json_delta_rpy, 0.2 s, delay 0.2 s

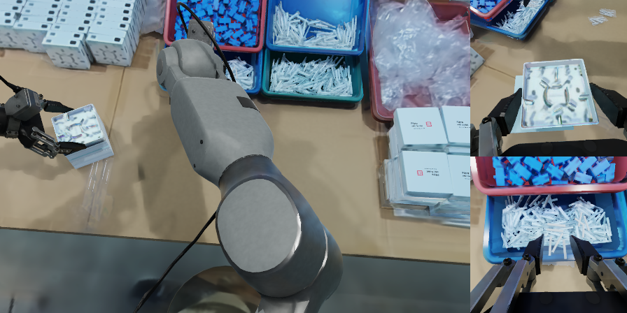R 782 -17 74, 56 10 -83, 17 -98 0, 38. L 547 179 115, 45 -54 -71, -76 -65 0, 85. Camera 240 -239 852, 41 12 -90, 28 -96 0

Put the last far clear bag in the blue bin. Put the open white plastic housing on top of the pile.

{"right": {"position": {"x": 2.5, "y": 4.4, "z": 0.4}, "rotation": {"roll": -0.2, "pitch": 0.0, "yaw": 0.6}, "grip": 0.00}, "left": {"position": {"x": 4.1, "y": 4.8, "z": -0.4}, "grip": 0.43}}
